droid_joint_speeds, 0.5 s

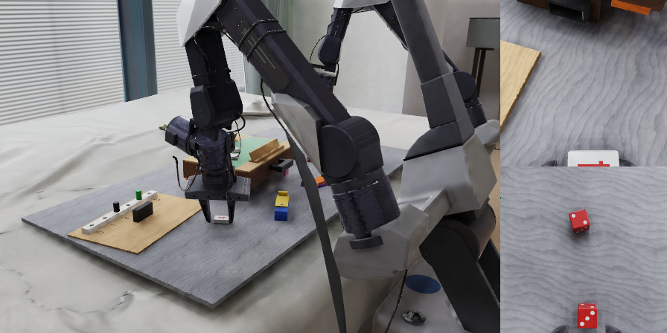R joints 23 109 -56 5 -12 5, 327 -210 66, 13 3 -99, 24 -97 1, 24. L joints -7 110 -31 -28 -16 54, 289 246 33, 18 -33 -92, -88 -48 0, 39. Camera -256 941 436, 54 -78 -32, -82 -57 0

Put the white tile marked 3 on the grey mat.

[0.00, 0.00, 0.00, 0.00, 0.00, 0.00, 0.75, 0.03, -0.43, -0.04, 0.47, -0.01, -0.02, 0.59]
